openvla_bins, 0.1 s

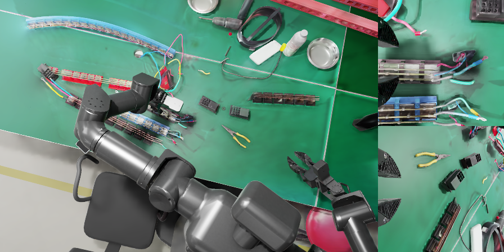R 449 134 1320, -41 -49 77, 82 -57 7, 30. L -124 -97 1429, 11 16 98, -42 90 -10, 43. Camera 1512, 1 -12 -99

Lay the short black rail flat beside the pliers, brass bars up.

128 128 128 128 128 128 73 124 129 129 128 127 128 102
